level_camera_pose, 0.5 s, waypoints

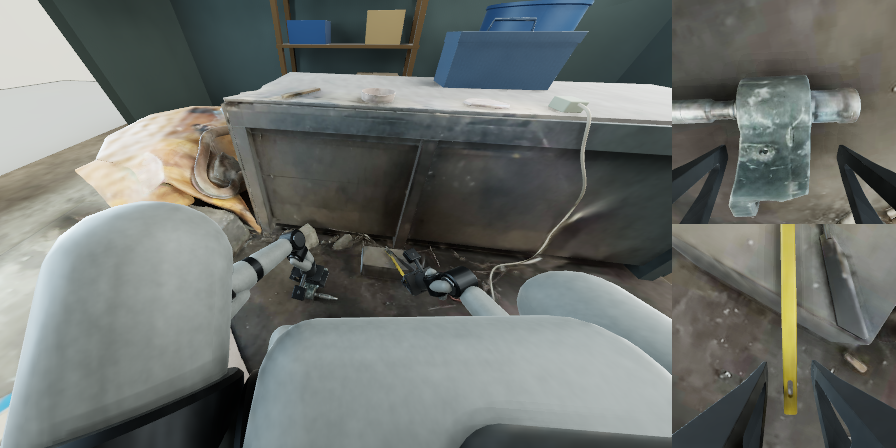R 268 651 344, -20 87 45, 92 1 40, 34. L -102 699 363, -1 100 0, -97 -1 25, 89. Base. Camera 738, 0 71 70, 100 0 0
R567663336480587545592501540034 L475675341499600500403499525089 B500500500

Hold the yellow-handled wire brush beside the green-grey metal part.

R567665336480587545592500539035 L474677341499600499403499525089
